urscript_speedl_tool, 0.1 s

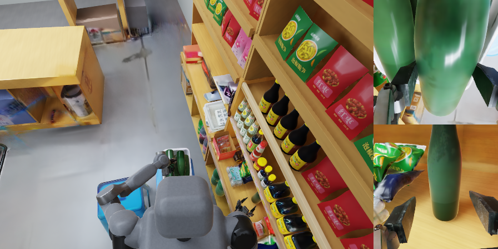R 450 1455 379, 74 26 62, 65 -3 -76, 69. L -96 1472 668, 13 91 38, -97 19 -12, 60. Camera 1573, 1 82 57, 100 -2 0

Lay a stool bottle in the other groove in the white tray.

speedl(in_tool([-0.015, 0.028, -0.003, -0.12, -0.10, 0.12]), a=5) # right
rq_move(52) # right
speedl(in_tool([-0.012, -0.028, 0.005, -0.04, -0.05, 0.17]), a=5) # left
rq_move(135) # left
